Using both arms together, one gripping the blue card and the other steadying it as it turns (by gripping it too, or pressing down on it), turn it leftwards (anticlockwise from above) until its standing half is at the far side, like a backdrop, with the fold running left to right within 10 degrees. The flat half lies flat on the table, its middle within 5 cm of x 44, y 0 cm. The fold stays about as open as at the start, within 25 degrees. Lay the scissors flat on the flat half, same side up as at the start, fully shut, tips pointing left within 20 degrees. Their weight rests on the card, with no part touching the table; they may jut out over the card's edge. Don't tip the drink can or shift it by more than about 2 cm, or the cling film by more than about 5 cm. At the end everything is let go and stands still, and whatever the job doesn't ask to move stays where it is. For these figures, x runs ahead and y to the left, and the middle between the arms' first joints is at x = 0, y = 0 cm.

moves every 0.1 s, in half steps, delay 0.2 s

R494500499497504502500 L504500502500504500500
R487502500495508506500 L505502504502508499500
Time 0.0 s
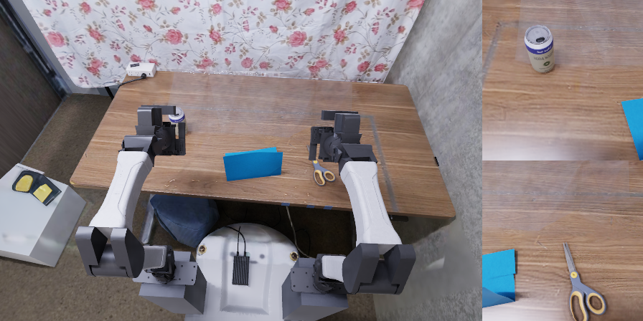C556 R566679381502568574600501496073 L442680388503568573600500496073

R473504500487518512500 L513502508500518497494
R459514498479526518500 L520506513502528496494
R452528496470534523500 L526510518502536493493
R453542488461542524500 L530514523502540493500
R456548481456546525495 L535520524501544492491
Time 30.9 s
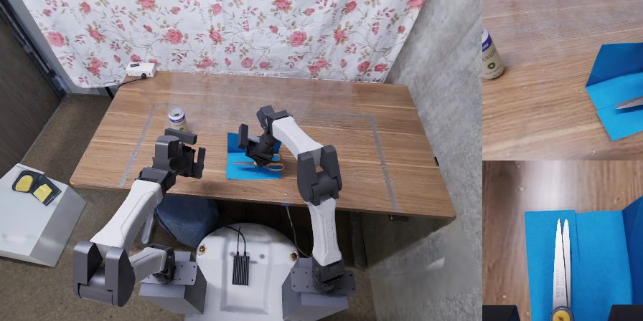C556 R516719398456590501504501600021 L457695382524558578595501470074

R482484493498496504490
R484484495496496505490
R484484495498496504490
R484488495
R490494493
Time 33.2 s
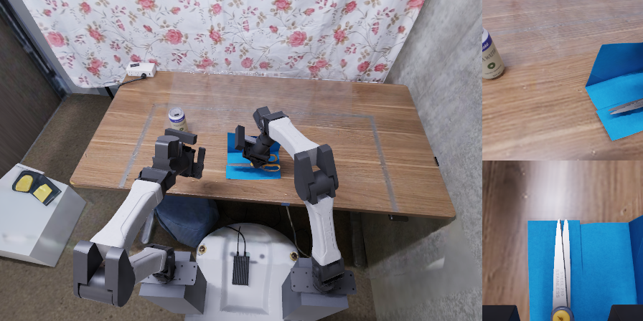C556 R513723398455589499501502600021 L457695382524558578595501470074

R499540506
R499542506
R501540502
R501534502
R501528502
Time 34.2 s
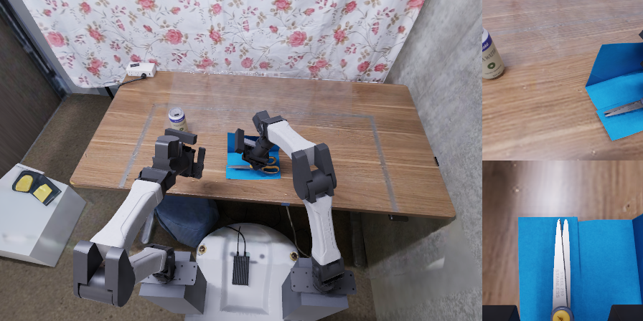C556 R513727399454589499501501600021 L457695382524558578595501470074

R501504502
hold
hold
R500500500501500502514
R500500500501500502514
R500490500500500500514
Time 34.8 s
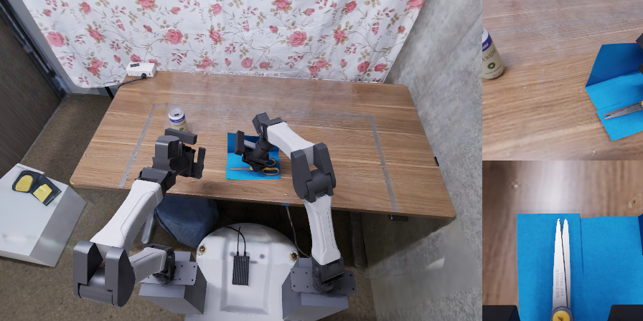C556 R513729399454589499501502600028 L457695382524558578595501470074

R499476498
R499446496
R502420493501502502500
R512386483511502504516
R521362472519502508516
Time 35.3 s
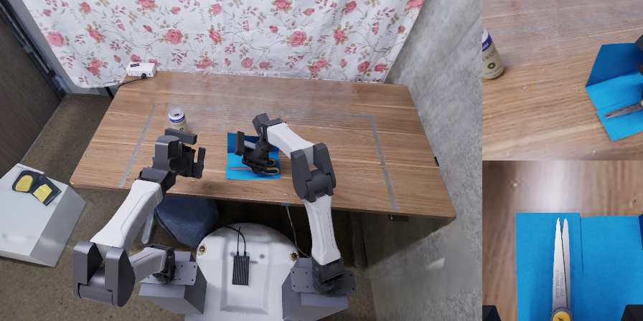C556 R513728399454589499501501600038 L457695382524558578595501470074

R534334455532500513532
R530368463526500511521
R534374465532500513513
R520422483523500510500
R514456482512500506500
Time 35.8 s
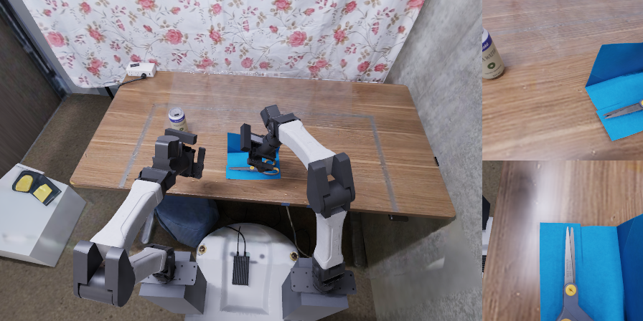C556 R517706394449585513502485599075 L457695382524558578595501470074

R503468498508500504500
R501476502505500504500
R502476499
R502476496
R502478496
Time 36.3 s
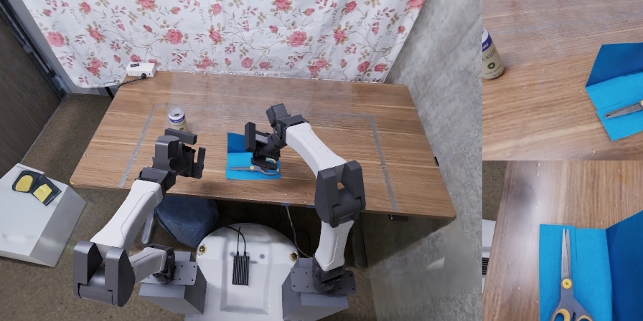C556 R519703392448584516502482598075 L457695382524558578595501470074

R502478496
R502482496
R502488496
R500496497
hold
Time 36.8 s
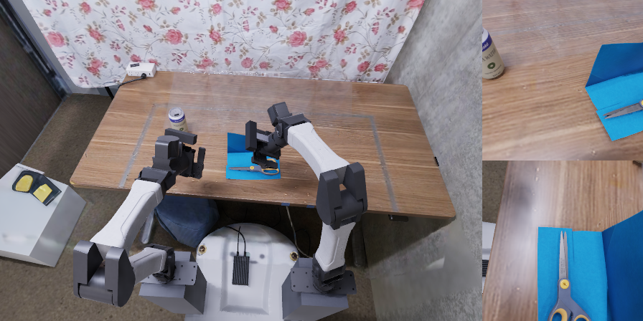C556 R519701392447583518502480598075 L457695382524558578595501470074

hold
hold
hold
hold
hold
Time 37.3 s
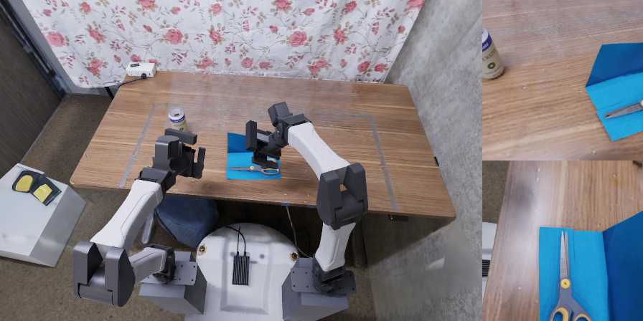C556 R519701391447583517502481598075 L457695382524558578595501470074

hold
hold
R500504500
R500504500
R500504500
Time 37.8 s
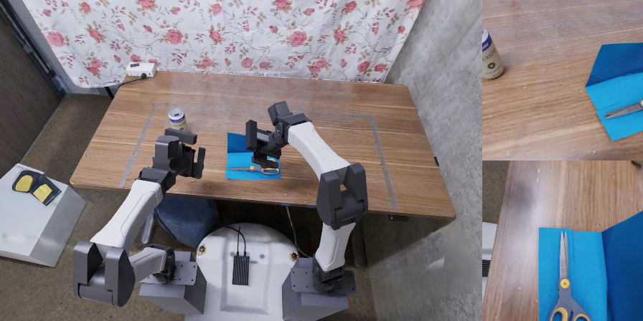C556 R519700391447583518502480598075 L457695382524558578595501470074

R500504500
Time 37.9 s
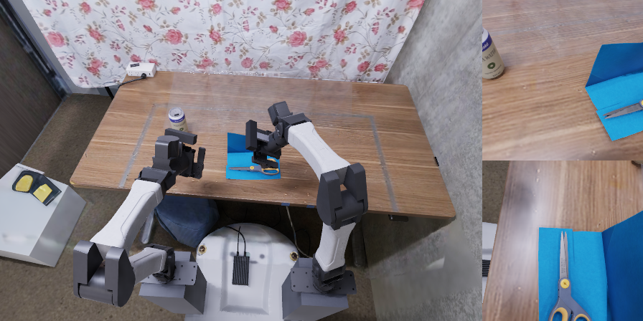C556 R519700391447583518502480598075 L457695382524558578595501470074

done
